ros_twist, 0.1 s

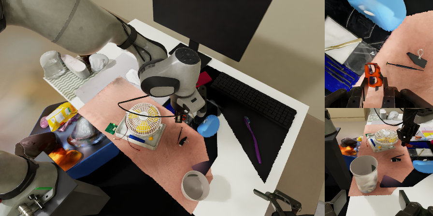R 351 -328 175, 7 82 -57, 100 -9 0, 88. L 529 6 59, -1 -2 -100, -87 -49 2, 29. Camera 208 -137 715, 42 30 -86, 58 -81 0

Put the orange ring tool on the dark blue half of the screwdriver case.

right_twist: {linear: {x: 0.000, y: 0.000, z: 0.000}, angular: {x: 0.00, y: 0.00, z: 0.00}}
right_gripper: {position: 0.088}
left_twist: {linear: {x: 0.238, y: 0.095, z: -0.005}, angular: {x: -0.01, y: -0.02, z: -1.08}}
left_gripper: {position: 0.000}
